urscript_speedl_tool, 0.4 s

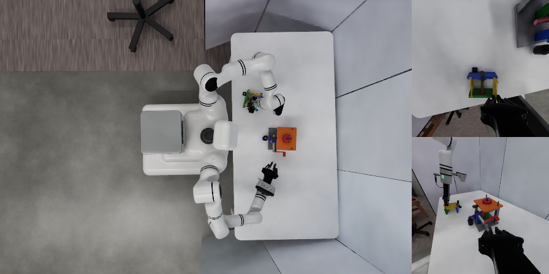R 365 1905 -94, 41 47 78, 89 -1 -46, 12. L 241 1931 232, -25 97 6, -25 0 -97, 4. Camera 2007, 0 100 3, 100 0 0

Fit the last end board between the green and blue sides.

speedl(in_tool([0.001, 0.000, 0.000, 0.00, 0.00, 0.00]), a=5) # right
rq_move(207) # right
speedl(in_tool([0.006, 0.002, 0.023, 0.00, -0.01, 0.00]), a=5) # left
rq_move(255) # left
